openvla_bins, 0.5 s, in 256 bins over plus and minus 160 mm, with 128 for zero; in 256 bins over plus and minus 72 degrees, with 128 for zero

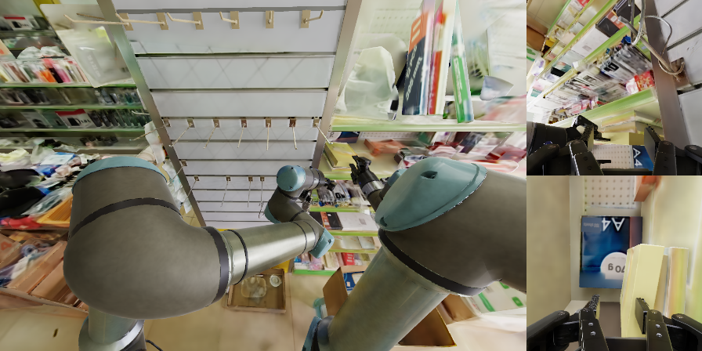R 433 -67 818, -3 -66 75, 1 75 66, 43. L 265 15 726, 62 2 78, -68 -48 55, 60. Camera 594, -1 -75 -67

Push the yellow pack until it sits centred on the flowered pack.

128 123 133 128 128 128 126 128 128 128 128 128 128 174
